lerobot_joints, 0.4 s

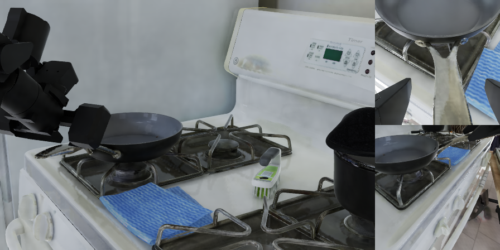R joints 43 87 51 -7 9 7, 318 264 115, 63 39 -67, 53 -85 1, 62. Camera 45 -503 387, 51 81 -30, 84 -54 0
{"j1.pos": 43.3, "j2.pos": 86.5, "j3.pos": 50.7, "j4.pos": -6.8, "j5.pos": 8.6, "j6.pos": 7.4, "grip.pos": 72}

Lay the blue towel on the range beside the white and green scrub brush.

{"j1.pos": 43.5, "j2.pos": 83.8, "j3.pos": 53.9, "j4.pos": -12.9, "j5.pos": 8.8, "j6.pos": 7.6, "grip.pos": 100}
